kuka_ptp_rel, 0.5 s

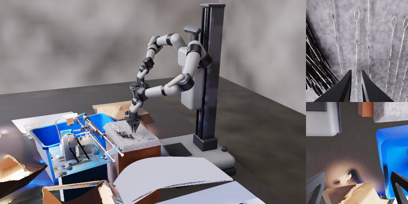R joints -53 73 -74 -142 -7 57 -57, 309 -170 139, 2 1 -100, 100 3 2, 89. L joints -44 36 -65 -94 -16 49 -62, 450 143 22, 0 0 -100, -100 -7 0, 13. Camera 888 1776 830, -31 -89 -34, -94 33 0

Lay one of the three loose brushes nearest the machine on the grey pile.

L: PTP_REL {A1 0.64, A2 -0.59, A3 0.10, A4 0.94, A5 -0.35, A6 -0.38, A7 0.37}
L: GRIP(13.8)
